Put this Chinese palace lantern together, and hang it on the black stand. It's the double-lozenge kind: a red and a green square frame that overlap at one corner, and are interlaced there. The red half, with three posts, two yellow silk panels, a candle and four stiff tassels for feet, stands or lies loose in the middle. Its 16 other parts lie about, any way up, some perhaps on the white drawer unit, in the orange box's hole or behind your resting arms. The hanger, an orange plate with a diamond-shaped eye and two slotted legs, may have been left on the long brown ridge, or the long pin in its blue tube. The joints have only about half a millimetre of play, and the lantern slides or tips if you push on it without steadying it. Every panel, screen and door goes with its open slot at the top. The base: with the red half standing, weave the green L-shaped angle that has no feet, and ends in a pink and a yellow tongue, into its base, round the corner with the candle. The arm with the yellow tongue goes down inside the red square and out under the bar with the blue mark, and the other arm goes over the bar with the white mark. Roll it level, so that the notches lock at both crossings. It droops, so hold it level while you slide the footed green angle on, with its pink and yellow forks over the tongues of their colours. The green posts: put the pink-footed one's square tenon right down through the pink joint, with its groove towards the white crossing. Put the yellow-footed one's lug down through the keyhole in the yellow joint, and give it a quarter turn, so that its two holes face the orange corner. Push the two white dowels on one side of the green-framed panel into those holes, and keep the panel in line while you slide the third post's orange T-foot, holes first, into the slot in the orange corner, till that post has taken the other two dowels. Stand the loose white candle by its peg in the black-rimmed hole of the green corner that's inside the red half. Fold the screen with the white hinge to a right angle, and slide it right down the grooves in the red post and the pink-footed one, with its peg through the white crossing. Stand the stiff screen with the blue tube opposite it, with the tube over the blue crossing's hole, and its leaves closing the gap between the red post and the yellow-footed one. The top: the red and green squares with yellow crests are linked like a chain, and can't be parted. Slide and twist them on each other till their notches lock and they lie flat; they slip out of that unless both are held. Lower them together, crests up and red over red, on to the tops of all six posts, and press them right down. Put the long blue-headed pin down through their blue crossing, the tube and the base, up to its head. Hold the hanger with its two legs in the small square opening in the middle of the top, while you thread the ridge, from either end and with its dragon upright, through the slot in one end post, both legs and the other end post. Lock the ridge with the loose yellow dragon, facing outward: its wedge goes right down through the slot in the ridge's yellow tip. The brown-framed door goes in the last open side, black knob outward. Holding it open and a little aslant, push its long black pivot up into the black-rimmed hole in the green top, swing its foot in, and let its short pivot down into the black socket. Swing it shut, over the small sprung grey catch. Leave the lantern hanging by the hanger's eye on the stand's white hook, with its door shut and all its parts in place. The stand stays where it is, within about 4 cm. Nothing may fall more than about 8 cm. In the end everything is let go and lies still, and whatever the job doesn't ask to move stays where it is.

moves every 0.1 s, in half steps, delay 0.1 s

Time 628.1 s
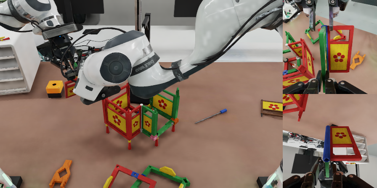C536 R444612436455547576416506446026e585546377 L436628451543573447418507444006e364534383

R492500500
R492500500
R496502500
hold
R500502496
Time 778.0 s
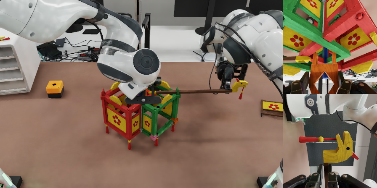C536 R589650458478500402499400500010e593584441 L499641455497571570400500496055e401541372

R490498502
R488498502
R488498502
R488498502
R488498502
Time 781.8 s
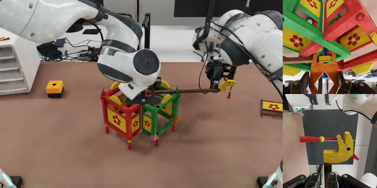C536 R576649458478500402500400500010e590584439 L499641455497571570400500496055e402541372

R488508500
R488508502
R486508502
R484508502
R480508500
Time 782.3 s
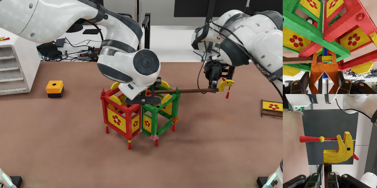C536 R574649458478500402500400500010e590584439 L499641455497571570400500495055e401541372

R482508500
R484508500 L504498498
R484506500 L504498498
R484506500 L504498498
R484506500 L504498498
R484506500 L506496498
R486506498 L506496498
R486506498 L506496498
R486506498 L506496498
R486504498 L506496498
R486504498 L506496498
R486504498 L506496498
R486504500 L506496498
R486506500 L506496498
R486506500 L506496498500502498490
R486506500 L506496498500504496490
R486506500 L506494498500504496490
R486508500 L506494498500506494490
R484508498 L506494498500506494490
R482508498 L506494498500506494490
R480508498 L506494498500504494490
R480508500 L506496498500504494490
R478508500 L506496498500504494490
R476508500 L506496498500504496490
R478506498 L506494498500506496490
R478506498 L506494498500506496490
R478506498 L506494498500506496490
R478506498 L508494498500506496490
R478506498 L508494500500506496490
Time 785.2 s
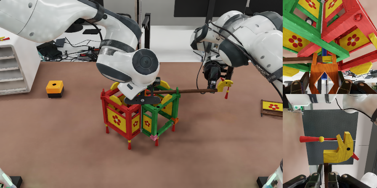C536 R573649458479500402499400500010e589584439 L498641456496571570400500495055e401541373

R478506498 L508494500500506496490
R478506498 L508494500500506496490
R478506498 L508494500500506496490
R478506498 L508494500500506496490
R478506498 L508494500500506496490
R478506498 L508494500500506496490
R478506498 L508494500500506496490
R478506498 L508494500500506496490
R482506498 L508494500500506496490
R486506500 L508494500500506496490
R490506500 L508494500500506496490
R492506500 L508494500500506496490
R496506500 L508494500500506496490
R500506500 L508494500500506496490
R500506500 L508494500500506496514
R500506500 L508494500500506496512
R500506500 L508494500500506496512
R500506500 L502494502502504496506
R500506500 L496494504
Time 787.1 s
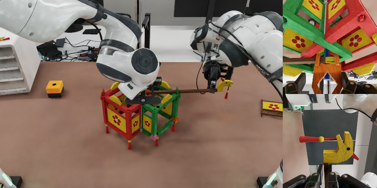C536 R573649458479500402499400500010e589585439 L500641455499572570400501497068e401541373

R500504500 L496496502
R500504500 L494500500
L494500500
L494502500
L494502500
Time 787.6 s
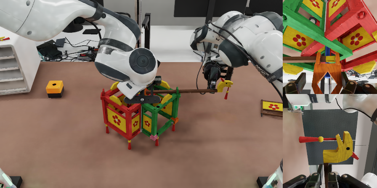C536 R573650458478500402499400500010e589585439 L500640455500571570400503498067e400540373

L494504500
L494504500
L496504500
L496504500
L496502500
L496502500
L496502500
L496502500
R504500500 L494502500
R504498500 L494502502
R504498500 L494502502
R504498500 L496502500
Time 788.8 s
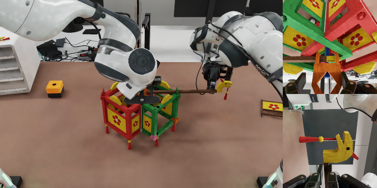C536 R573650458478500402500400500010e589585440 L500641455501571570400503498067e400540373

R504498500
R504498500
R504498500
R504500500 L498486486
R504500500 L500474474
L500462462
L502452456
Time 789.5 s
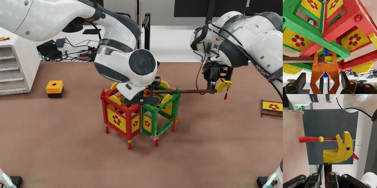C536 R573650458478500402500400500010e589585440 L499640454499571571400502497067e399540373

L502446456
L502444456
R496500498 L476456470
R490500498 L450468482
R482498498 L426484488
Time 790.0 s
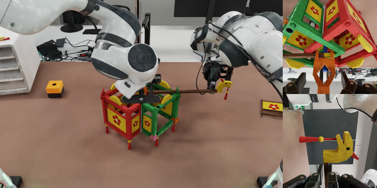C536 R573650458478500402500400500010e589585440 L498632447499570571400502496067e392537375

R476498498 L408496488
R472498498 L408498484494504498500
R468498498 L416496482492504498500
R466498498 L432494482494504498500
R470498500 L456492486496504496500
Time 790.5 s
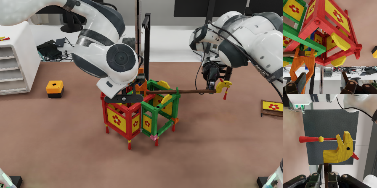C536 R572650458479500402500400500010e589585439 L483632446497570571400501496067e378535384

R472498500 L466492490e442504544
R472498500 L470492494e452504536
R472498500 L472492494
R472498500 L476492494
R474498500 L478492496
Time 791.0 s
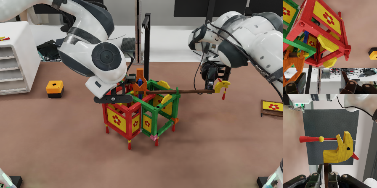C536 R570650458479500402501400499010e589585439 L476632445498571570400501496067e369535391

R474500500 L480490496
R474500500 L480490496
R474500500 L482488496
R476500500 L486488498
R478500500 L492488498
